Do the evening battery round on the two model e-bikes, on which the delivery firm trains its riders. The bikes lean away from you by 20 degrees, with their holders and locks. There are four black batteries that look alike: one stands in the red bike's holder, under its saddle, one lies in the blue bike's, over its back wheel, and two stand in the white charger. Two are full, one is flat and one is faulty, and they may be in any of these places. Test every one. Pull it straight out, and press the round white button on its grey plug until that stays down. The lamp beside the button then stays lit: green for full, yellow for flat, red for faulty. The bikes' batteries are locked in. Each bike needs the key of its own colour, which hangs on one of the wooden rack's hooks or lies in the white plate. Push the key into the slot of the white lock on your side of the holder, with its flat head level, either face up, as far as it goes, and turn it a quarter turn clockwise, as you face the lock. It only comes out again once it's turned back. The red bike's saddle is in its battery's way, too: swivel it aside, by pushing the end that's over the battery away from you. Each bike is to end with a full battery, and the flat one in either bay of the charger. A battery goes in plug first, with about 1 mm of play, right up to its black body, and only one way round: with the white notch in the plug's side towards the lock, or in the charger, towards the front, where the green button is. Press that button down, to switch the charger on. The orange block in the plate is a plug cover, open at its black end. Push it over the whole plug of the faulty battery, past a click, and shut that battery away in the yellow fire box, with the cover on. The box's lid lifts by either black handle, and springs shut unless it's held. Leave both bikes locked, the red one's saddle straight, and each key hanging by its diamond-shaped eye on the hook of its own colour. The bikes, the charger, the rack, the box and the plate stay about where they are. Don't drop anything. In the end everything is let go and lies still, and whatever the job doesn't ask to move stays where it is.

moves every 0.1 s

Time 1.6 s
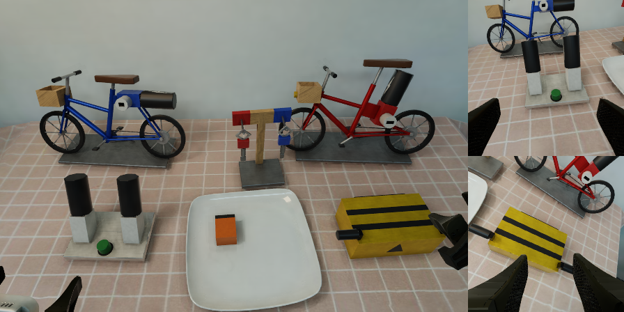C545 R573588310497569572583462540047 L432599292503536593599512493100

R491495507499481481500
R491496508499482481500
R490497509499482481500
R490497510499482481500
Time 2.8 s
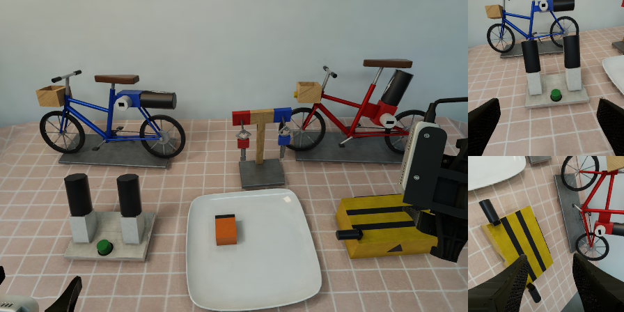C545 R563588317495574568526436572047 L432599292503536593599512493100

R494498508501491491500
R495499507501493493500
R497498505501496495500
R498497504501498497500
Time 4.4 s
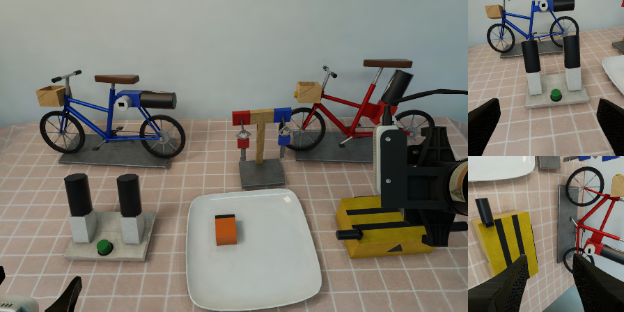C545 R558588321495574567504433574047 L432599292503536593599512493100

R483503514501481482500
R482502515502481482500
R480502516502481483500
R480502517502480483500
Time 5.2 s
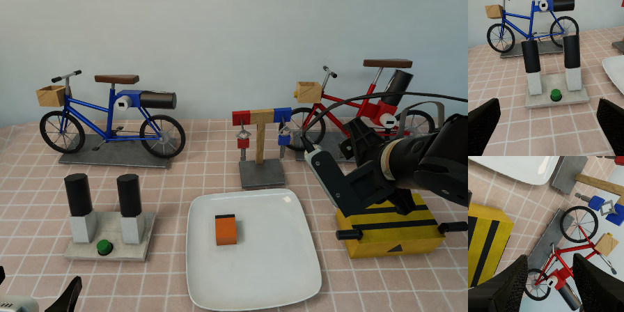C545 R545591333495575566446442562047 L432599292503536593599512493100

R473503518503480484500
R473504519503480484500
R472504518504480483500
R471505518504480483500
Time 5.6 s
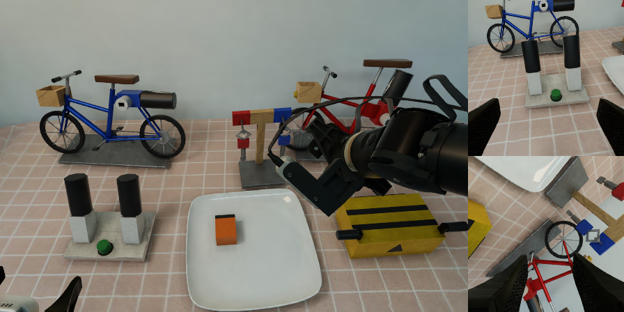C545 R536593339494575566425453546047 L432599292503536593599512493100

R470505518504480483500
R470505518504481483500
R469505518504481483500
R469506518504481483500
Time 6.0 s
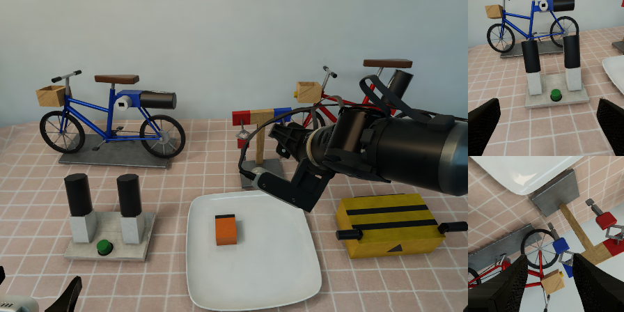C545 R525595345492573568410466527047 L432599292503536593599512493100

R468507518504481482500
R468508518504481482500
R469507516504483483500
R473506514503485485500
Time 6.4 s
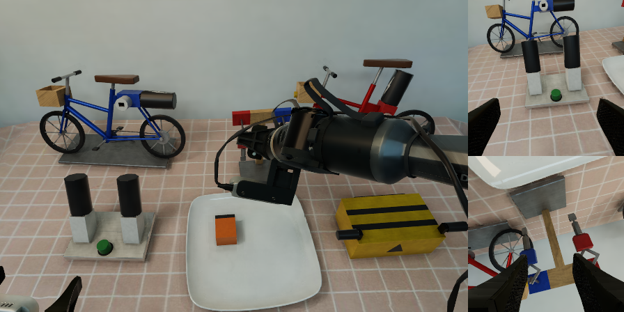C545 R514598351491572569402481507047 L432599292503536593599512493100

R477505511503487487500
R487503507502492491500
R490502506501493492500
R491502505501494493500
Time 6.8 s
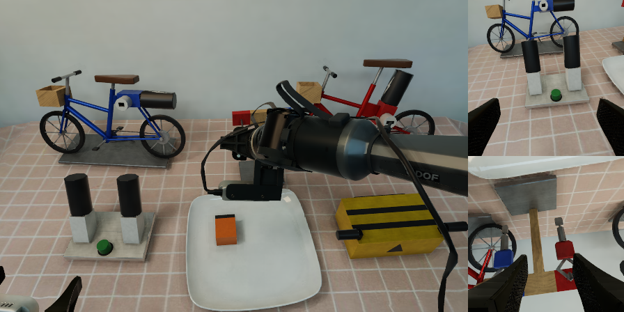C545 R508599354490571570401490496047 L432599292503536593599512493100

R491502505501494493500
R492502503501495495500
R493502503501496495500
R494501503501496495500
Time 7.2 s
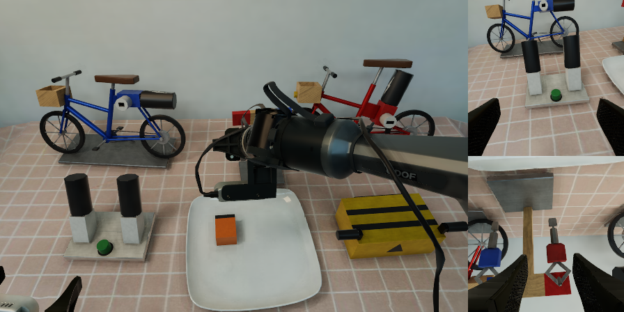C545 R504600356490571570401495491047 L432599292503536593599512493100

R494501503501496495500
R494501503501496495500
R497501502500497496500
R500500501500498497500
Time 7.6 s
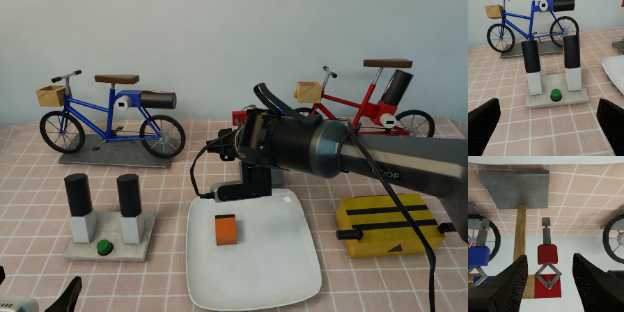C545 R502601357490571570401498487047 L432599292503536593599512493100

R502499500
R502499499
R502500499
R502500499
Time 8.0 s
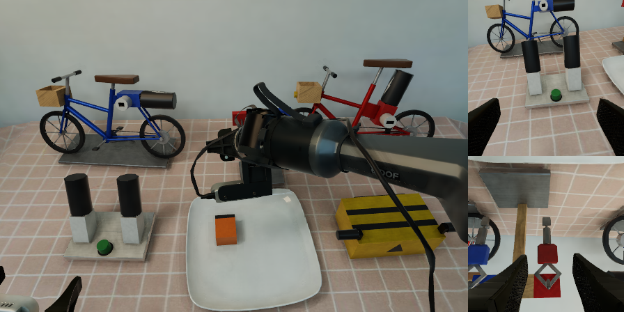C545 R502600357490571570401499486047 L432599292503536593599512493100

R502500499
hold
hold
hold
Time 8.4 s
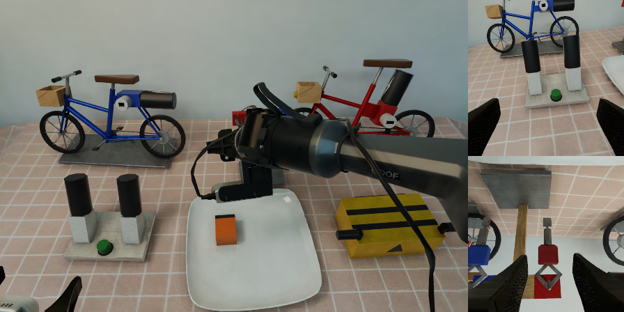C545 R502601357490571570401500486046 L432599292503536593599512493100

R500504505
R500508509
R499511511
R501509509
R500507509
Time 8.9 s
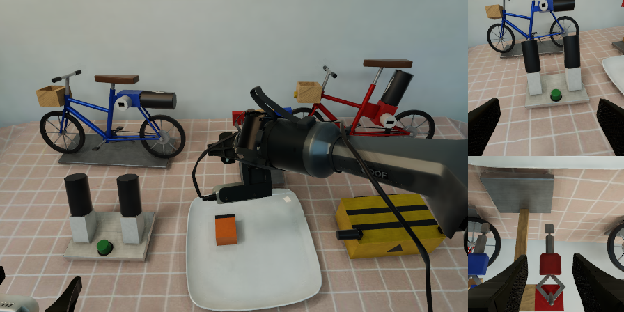C545 R503604358492572569401501487046 L432599292503536593599512493100

R499505510502500501500
R498505511
R499504510
R499504510
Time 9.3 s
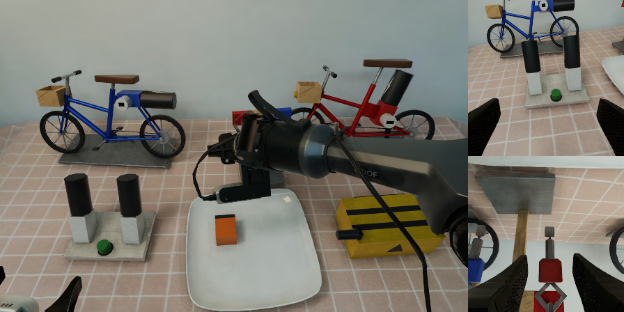C545 R502606360492572569401502486046 L432599292503536593599512493100

R499504510
R499503510
R499502508
R499500506
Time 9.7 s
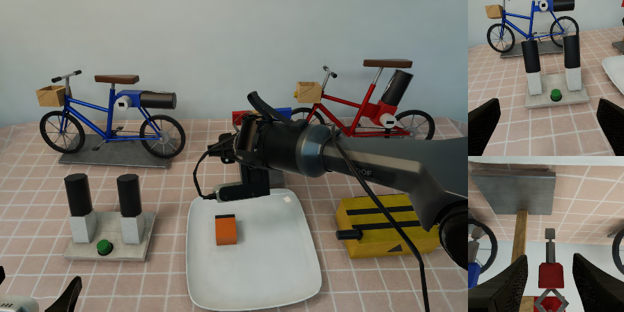C545 R502607361492571569401501487046 L432599292503536593599512493100

R499500505
R499499504
R500499504501499501460
R500499504501500501460
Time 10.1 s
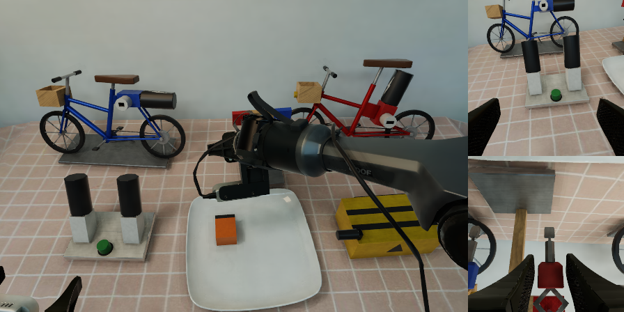C545 R502607362491571570401501486028 L432599292503536593599512493100

R500500503501500501468
R500500501500500500478
R500500500500500500478
R500500500500500500478
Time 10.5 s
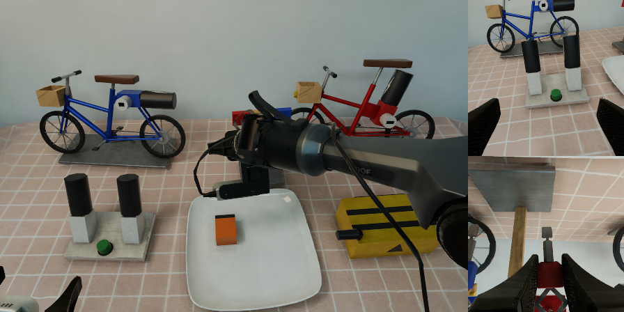C545 R502607363491570570401500486023 L432599292503536593599512493100

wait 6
L500500500499501500500
L502500500496502502500
L504500501492504504500
L506498502488506507500
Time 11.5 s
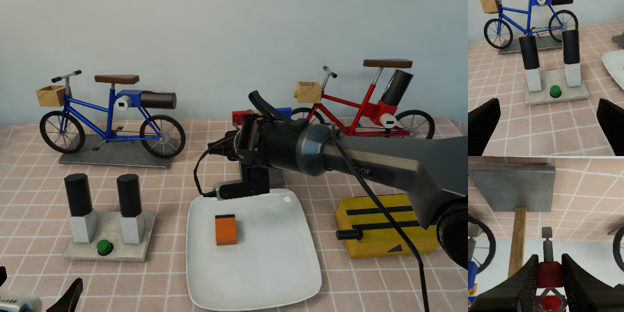C545 R502607363491570570401500486023 L432600292504542591599513490100

L509496504486509509500
L510495507485511513500
L511494512484512516500
L513494517485512518500
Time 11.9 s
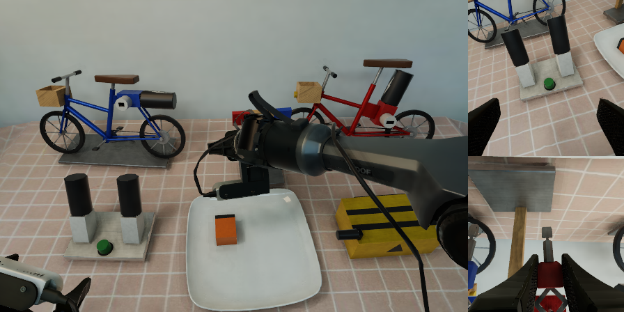C545 R502607363491570570401500486023 L436599294507558581594523475100

L516493521487513520500
L519493524490512520500
L521492526493510520500
L523493526496509518500
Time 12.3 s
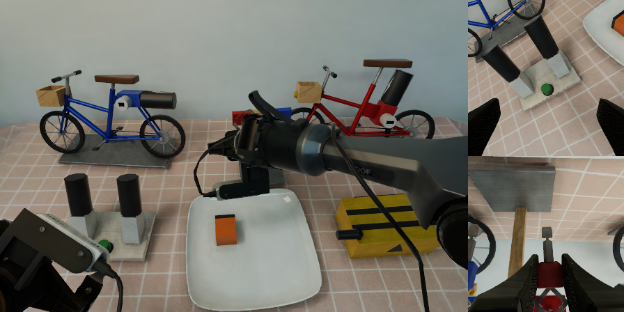C545 R502607363491570570401500486023 L442597301504569572582539458100

L524495523498508515500
L520496519499506512500
L514497514500504508500
L508497508500502505500
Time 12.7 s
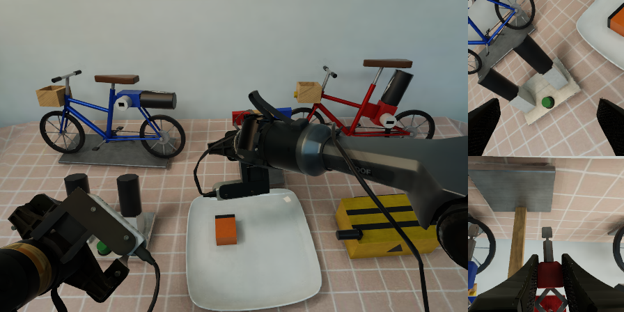C545 R502607363491570570401500486023 L448596307501571571574548452100

L503498504
L501498502
L501498501
L501498501
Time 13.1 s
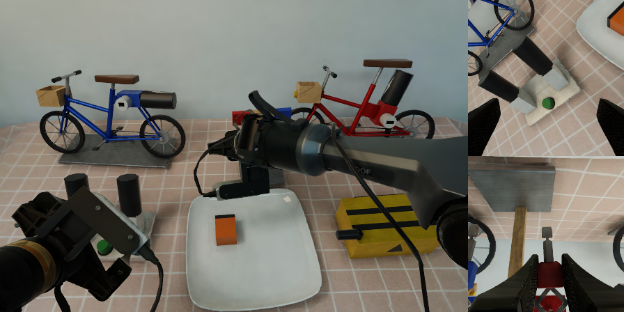C545 R502607363491570570401500486023 L448596307500571571573548451100

L501498502
L500499502
hold
hold
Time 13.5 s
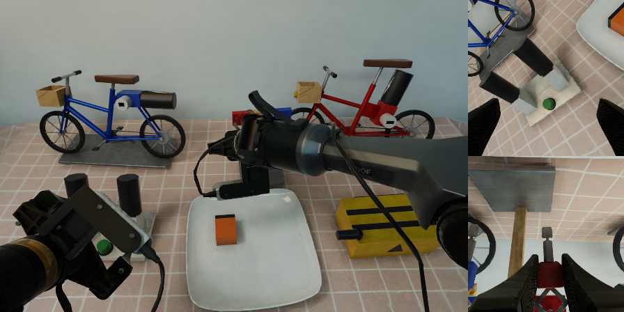C545 R502607363491570570401500486023 L449596307500571571572549451100

hold
R500496498 L507500502501505505460
R500492497 L514500503501511511460
R501489492 L519500505501515515460
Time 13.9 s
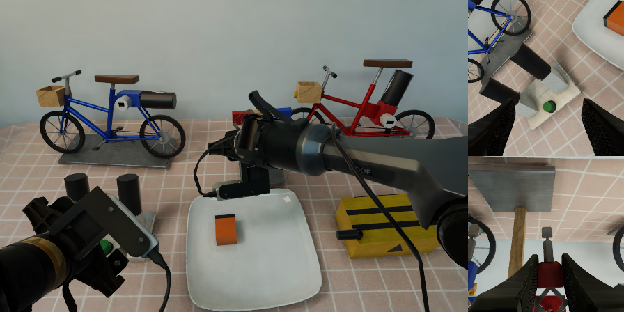C545 R502607363491571570401500486023 L451596308500570571566554447062

R502486488 L520500507500517517478
R502485478 L520501508500518518491
R503488470 L520501508500518519500
R508492466499503502490 L520501509500519519500
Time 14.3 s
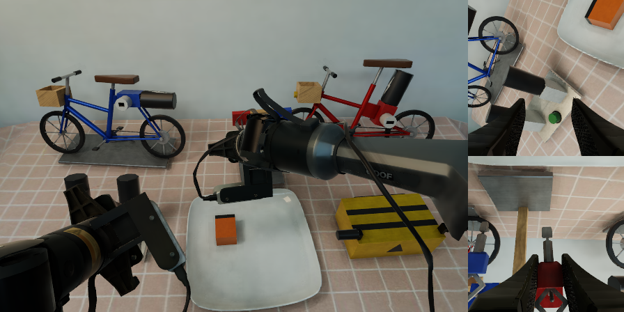C545 R503603357490571570401499486023 L458597311500571571543564436047

R514493467499507504490 L521501510500518519500
R523494476498513508490 L521501511501519518500
R530496485497517511490 L522501512501519518500
R534497490496520513490 L523501513501519519500
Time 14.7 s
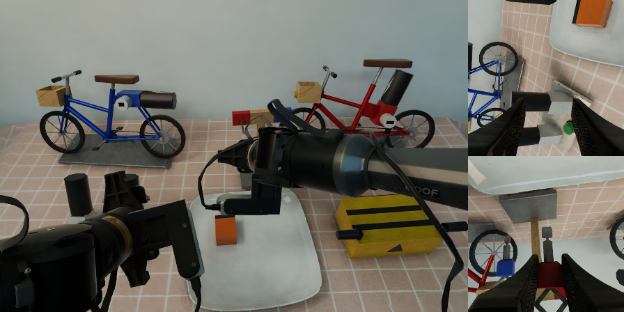C545 R509602349492572569400490499023 L465597315500571571516570430047

R536497492496521513490 L524501514500519519500
R536498493496521514490 L525501515500519519500
R534499492496522514490 L525500515500519519500
R533499492496522514490 L526500516500519519500
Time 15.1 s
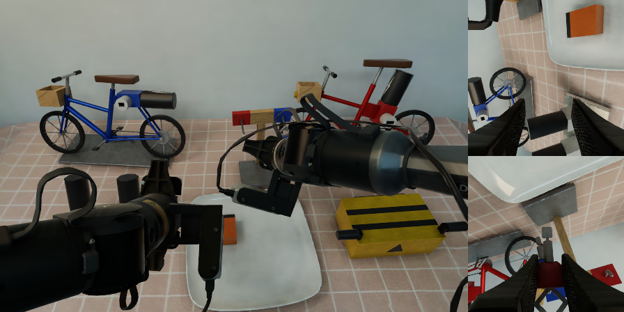C545 R519601348497574568405476522023 L474598321500571571488570430047

R531499492496522514490 L526500517500518519500
R531499492497522514490 L526501517500518519500
R530499492497522514490 L526501518500518519500
R529499492497522515490 L527501518500518519500
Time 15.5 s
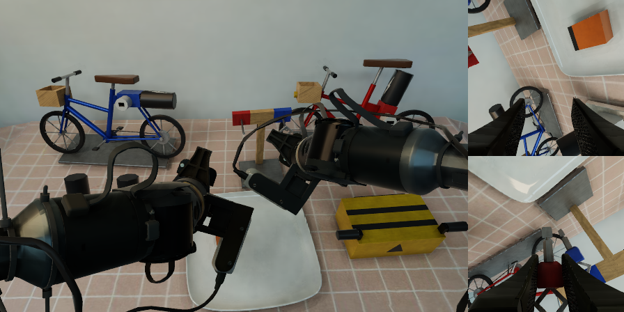C545 R528601346502576566418464544023 L483598327500570571461566436047

R528499492497522515490 L528501519500518519500
R527499492497522514490 L529502519500518518500
R526500492497522514490 L529502519499518518500
R518500494498516510490 L519502511499512513500
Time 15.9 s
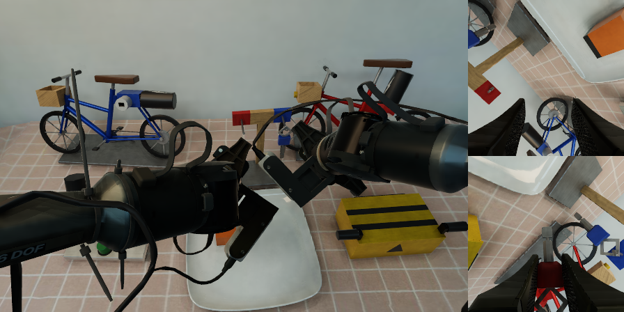C545 R536601345505578563436454562023 L493598335501570572437556446047

R511500495499509505490 L509502504498507507500
R504499496499504502490 L501502498498502503500
R502498497 L499502497
R502498497 L499502497
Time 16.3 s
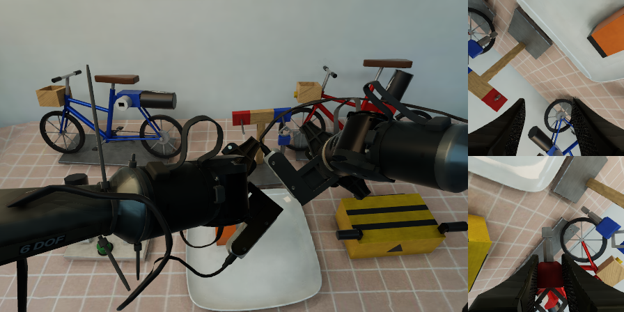C545 R538601344506579562440454566023 L494598336501570571433554448047

R501497498 L499502498
R501497498 L499502498
hold
hold
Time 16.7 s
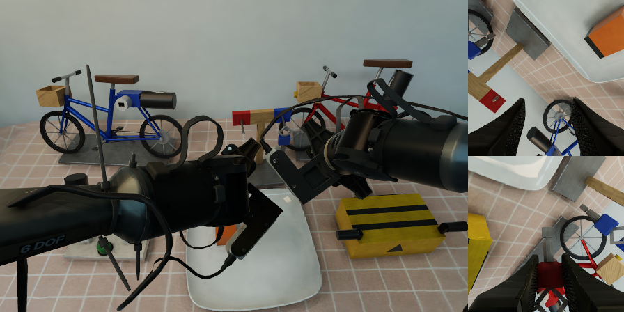C545 R538600344506578562441453566023 L494598335500571571433553448047

hold
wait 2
R505501502500506504490
R510501505499513509490
R515501507499519512490
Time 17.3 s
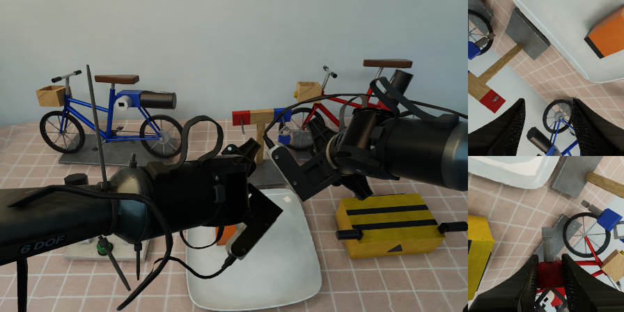C545 R540601344507579561449451570023 L494598335500571571433553448047

R517500508499521514490
R517498509499522514490
R517498510499522514490
R517499510500522514490
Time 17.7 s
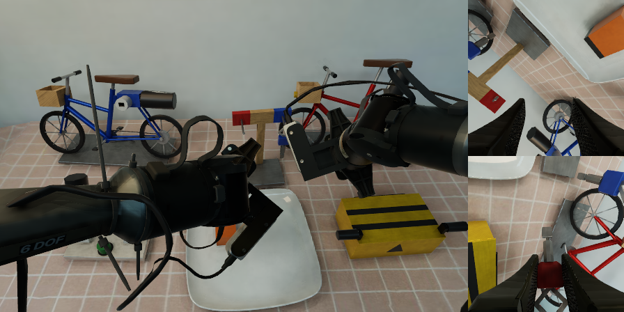C545 R546600346510581558475446580023 L494598335500571571433553448047

R517500509500522514490
R517501509500522514490
R516501509499522514490
R516501509499522514490
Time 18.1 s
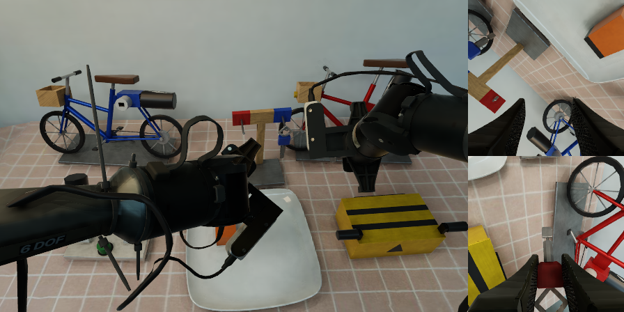C545 R551600348511583555503444583023 L494598335500571571433553448047

R516501509499522514490
R517501509500523514490
R517500509500523513490
R517500508500523513490
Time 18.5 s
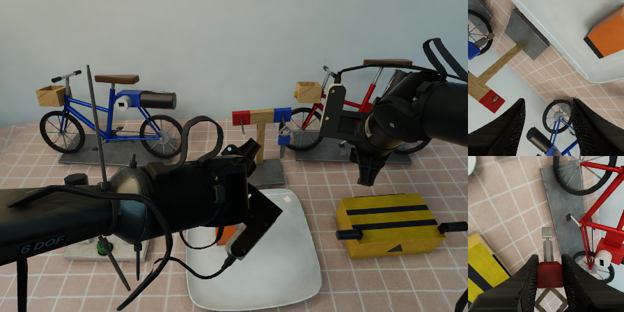C545 R556599349513584552528446580023 L494599335500571571433553448047

R517500508500522513490
R517500508501522514490 L505500500500505505500
R517500508501522514490 L509500500501510510500
R517500507501522513490 L515500504501514513500
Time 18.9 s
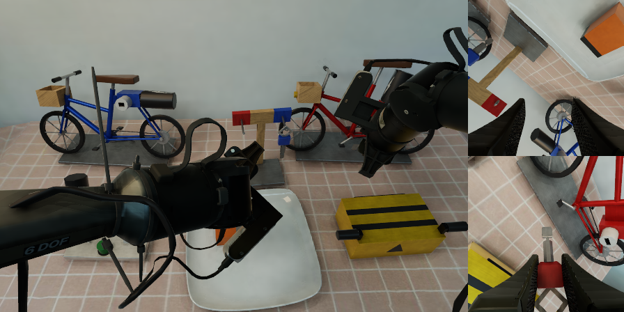C545 R562599351513586549556452568023 L495599335500571570427548452047

R517500508501522513490 L521499508501515514500
R517500507501523513490 L525498515501515515500
R517500507501523513490 L528498518501515515500
R517500507501523513490 L532498523500515515500
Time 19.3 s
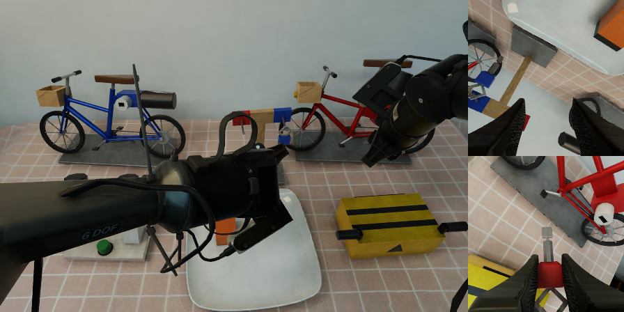C545 R568598352513587547577461550023 L502599339500571571413535466047

R518499507501522513490 L534499526500515515500
R512500506501515510490 L524499519500511510500
R511500506501514509490 L523499521500509509500
R511500506501514509490 L525499525500509510500
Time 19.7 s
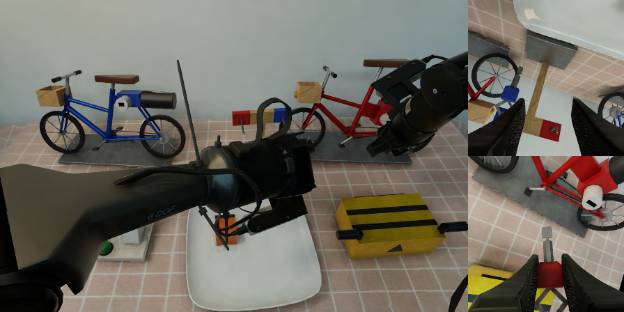C545 R572598353512588545589470535023 L512599346501571571405523478047

R511499506501514508490 L525498525501509509500
R512499505501515508490 L525499527501509509500
R512500505501515509490 L527499529500508509500
R512500505501515508490 L526498529500508509500
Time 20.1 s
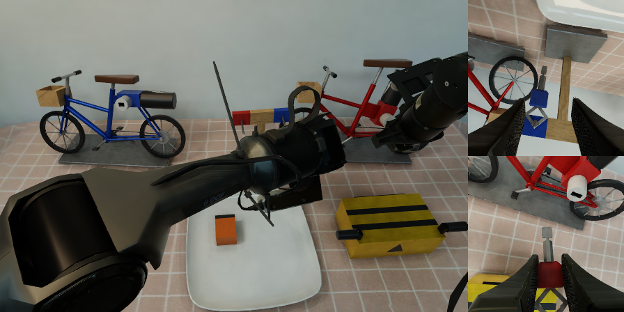C545 R575597353512589544596478520023 L522600354502571571402514489047

R514499506501517510490 L515499519500505506500
R516499506501519511490 L505499510500502503500
R516502512501519511490 L499499505
R515505516501517510490 L499498504
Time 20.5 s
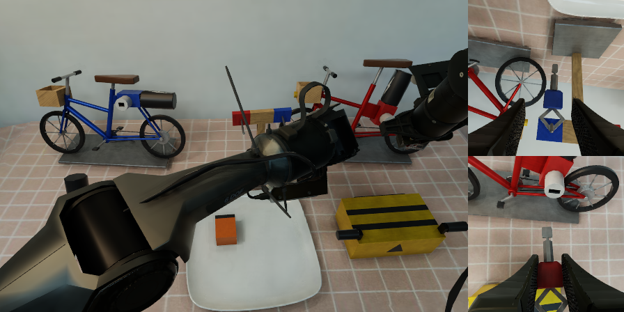C545 R580597355510590543599488500023 L525600357501571570401509492047

R510505515501512507490 L499498504
R506506515501507504490 L499497503
R504506514501503502490 L499498503
R503506514 L499499502
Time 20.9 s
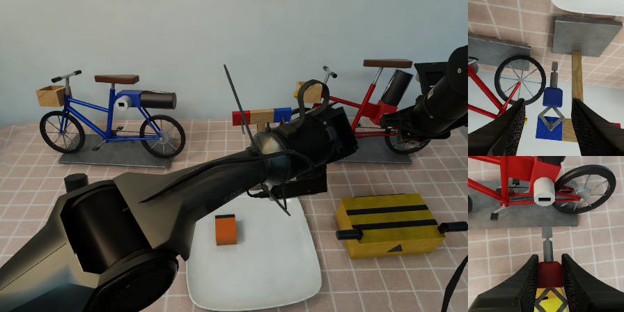C545 R581599358510590542599493492023 L525600357501571571401510492047

R503506514
R503505514
R503504514
R503504514
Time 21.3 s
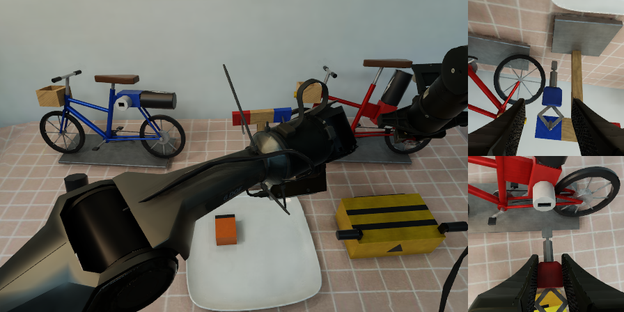C545 R582601361509591541599493492023 L524600358501571571401510491047

R502503512
R502502510
R502500508
R502499507
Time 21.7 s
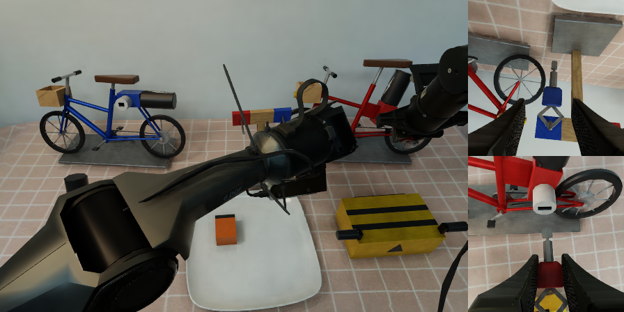C545 R582602362510591541599493492023 L524600358501571571401510491047

R502499507
R502500507
R502500505
R501500503
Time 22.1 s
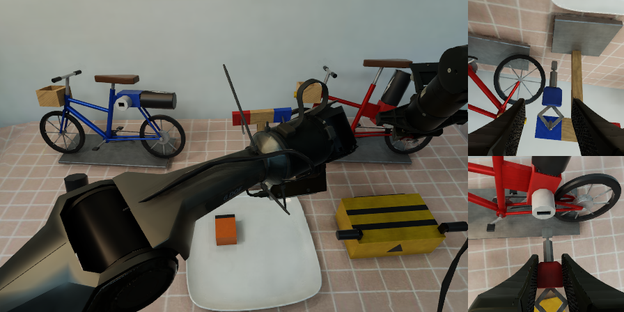C545 R582602363510590542599494491023 L524600358501571571401510491047

hold
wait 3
R500500503501500499490
R499499506502500499490
R498499509503500499490
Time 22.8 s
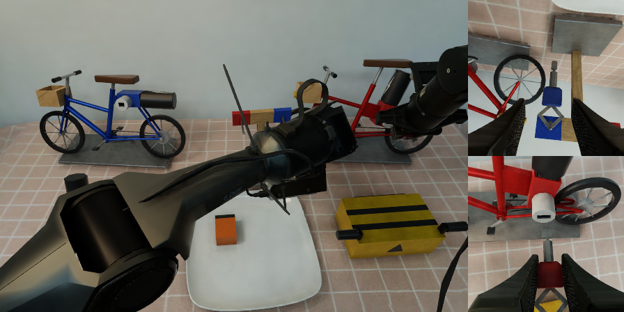C545 R582602364510590543599494491023 L524600358501571571401510491047

R498499508503500499490
R498499505
R498500502
R498500501
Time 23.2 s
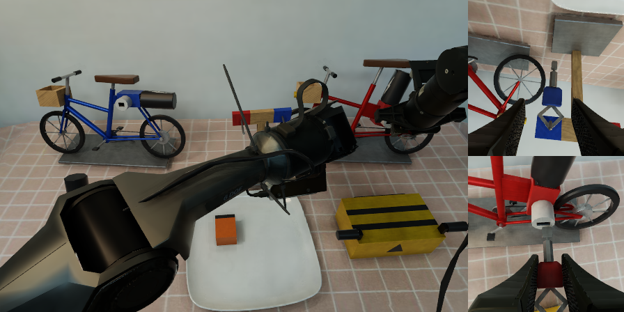C545 R582602366510589545599494490023 L524600358501571571401510491047

R498500500
hold
hold
R499500500
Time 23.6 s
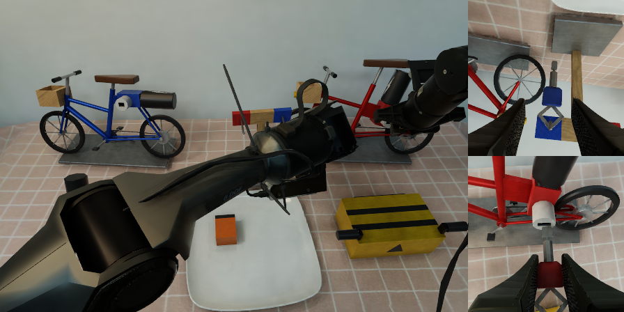C545 R582602366510588545599493491023 L524600358501571571401510491047

R498500500
hold
hold
hold
hold
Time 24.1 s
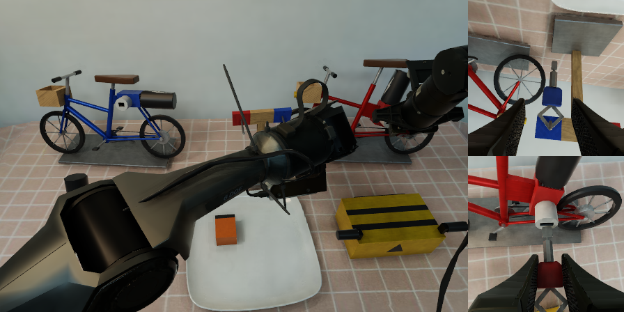C545 R582602366510588546599493491023 L524600358501571571401510491047

hold
R501500500
R502499500
hold
hold
hold
hold
R501501499
R501502498
R501502499
R501502499
R501501499
R501502499
R501502499
R501501499
R501501499
R501501499
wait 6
R499500500
R498500501
R499501502
R499501503
R499501504
R499500505
